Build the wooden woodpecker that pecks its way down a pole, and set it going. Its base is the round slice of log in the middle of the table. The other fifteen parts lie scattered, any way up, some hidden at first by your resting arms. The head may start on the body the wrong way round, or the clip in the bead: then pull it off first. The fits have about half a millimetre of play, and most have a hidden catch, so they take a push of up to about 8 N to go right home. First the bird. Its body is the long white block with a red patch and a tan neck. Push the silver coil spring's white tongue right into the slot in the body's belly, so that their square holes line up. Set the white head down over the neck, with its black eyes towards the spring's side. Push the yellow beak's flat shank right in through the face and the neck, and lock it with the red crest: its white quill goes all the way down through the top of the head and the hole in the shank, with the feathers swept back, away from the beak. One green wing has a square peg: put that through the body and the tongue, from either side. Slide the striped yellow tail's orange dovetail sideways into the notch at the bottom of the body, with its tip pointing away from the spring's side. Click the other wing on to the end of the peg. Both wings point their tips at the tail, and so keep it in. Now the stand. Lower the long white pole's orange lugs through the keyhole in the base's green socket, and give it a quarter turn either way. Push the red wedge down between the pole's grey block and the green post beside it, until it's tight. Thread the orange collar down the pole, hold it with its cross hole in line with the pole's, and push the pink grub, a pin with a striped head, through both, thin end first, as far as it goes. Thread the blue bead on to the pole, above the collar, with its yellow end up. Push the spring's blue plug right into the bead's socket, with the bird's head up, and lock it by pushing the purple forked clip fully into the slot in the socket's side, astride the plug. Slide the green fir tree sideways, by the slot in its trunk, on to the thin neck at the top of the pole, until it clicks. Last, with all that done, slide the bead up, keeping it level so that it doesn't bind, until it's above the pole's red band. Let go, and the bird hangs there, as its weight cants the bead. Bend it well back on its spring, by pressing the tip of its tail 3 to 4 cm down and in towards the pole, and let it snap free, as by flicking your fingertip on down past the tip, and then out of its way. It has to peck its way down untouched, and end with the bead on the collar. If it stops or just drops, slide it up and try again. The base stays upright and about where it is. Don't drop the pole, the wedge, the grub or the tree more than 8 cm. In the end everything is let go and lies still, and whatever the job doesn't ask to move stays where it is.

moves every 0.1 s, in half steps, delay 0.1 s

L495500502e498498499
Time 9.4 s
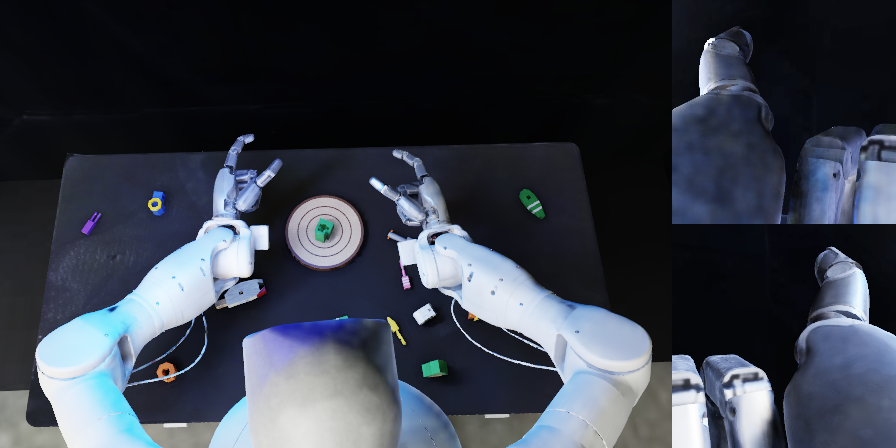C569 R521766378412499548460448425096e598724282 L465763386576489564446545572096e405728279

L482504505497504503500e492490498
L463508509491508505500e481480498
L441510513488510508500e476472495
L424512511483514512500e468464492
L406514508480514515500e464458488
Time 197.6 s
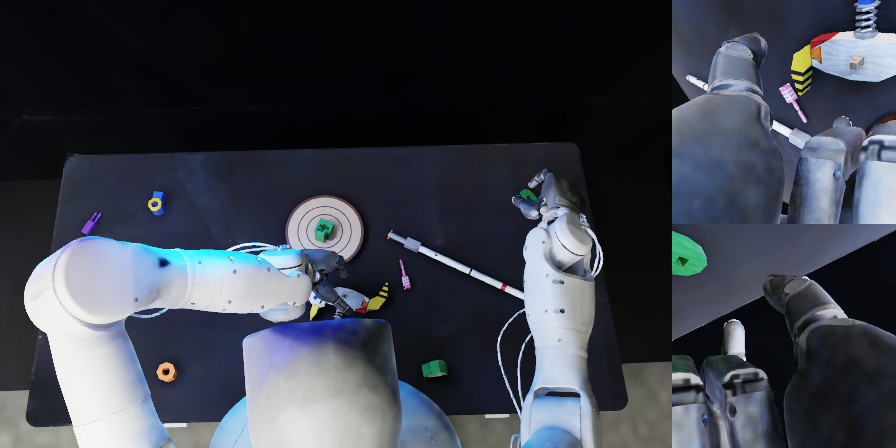C569 R600792379474587542418503443029e589753258 L501783322537586464487543589077e423678296

R516518494498508504500e494504499
hold
hold
hold
hold
R502508505500500500513
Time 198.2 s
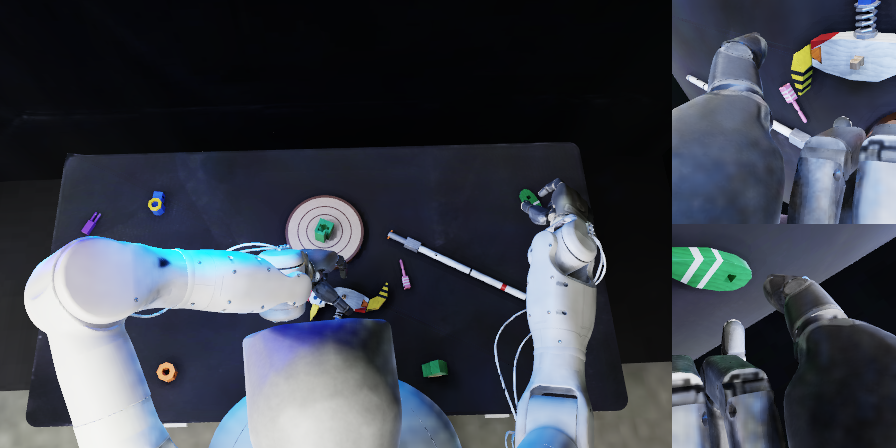C569 R605796378474587543414500449029e587754258 L501783322537586464487543589077e423678296

R503516508500500500513
R502516510500498500506
R502514510
R501506507
R499508506
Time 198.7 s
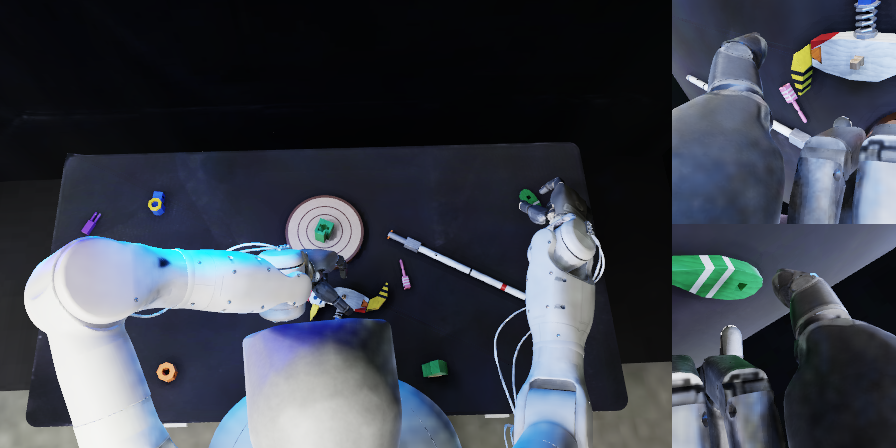C569 R606800379474587542414500449041e587753261 L501783322537586464487543589077e423678296

R499510506
R499510506499498502500
R501508507
R501508507
R500508504
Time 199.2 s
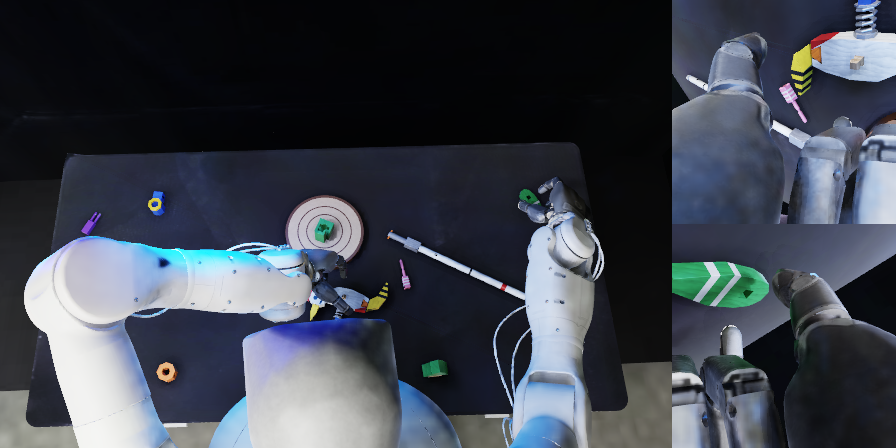C569 R606802381473587542415499448041e586752263 L501783322537586464487543589077e423678296

R500506504
R500504504
R498504504
R497506501
R497506501
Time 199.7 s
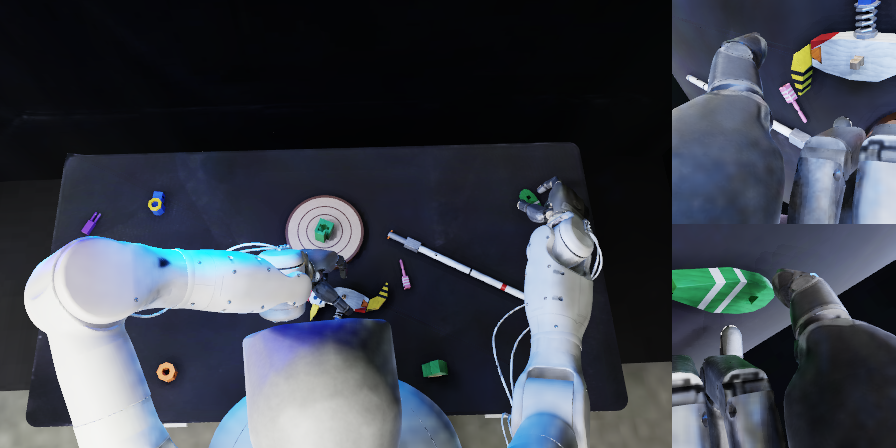C569 R606804382473587542415499448041e586751265 L501783322537586464487543589077e423678296

R498506504
R498506504
R497506501
R497504501
R498504504
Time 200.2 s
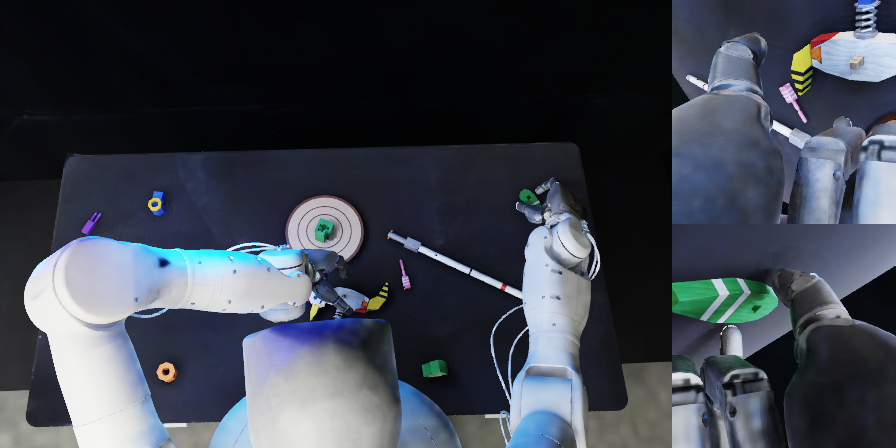C569 R606806382473587542415499448041e585751266 L501783322537586464487543589077e423678296

R498506504
R499506502
R499502502
hold
hold
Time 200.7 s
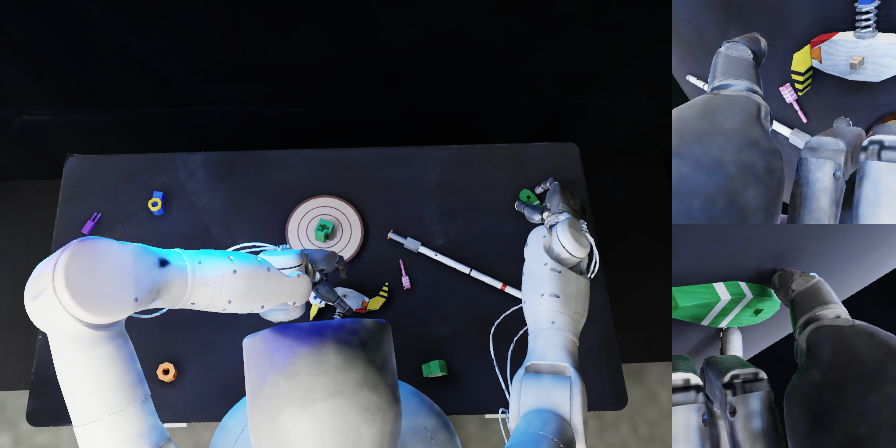C569 R606807383473587542415499448041e585751266 L501783322537586464487543589077e423678296

hold
R498502499500498500460
R498502499500498500460
R501502498500500500477
R501500498500500500477
R501500498500500500477
hold
